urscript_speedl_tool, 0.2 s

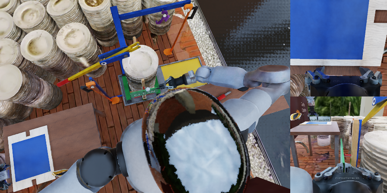R 75 986 292, -94 29 -20, -22 -2 98, 5. L -774 997 -224, -26 96 -8, 30 0 -95, 89. Camera 1474, 0 97 23, 100 0 0

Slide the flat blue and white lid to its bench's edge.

speedl(in_tool([-0.015, 0.037, 0.006, 0.00, 0.00, 0.00]), a=5) # right
rq_move(255) # right
speedl(in_tool([0.070, 0.000, -0.019, -0.02, 0.08, -0.01]), a=5) # left
rq_move(38) # left
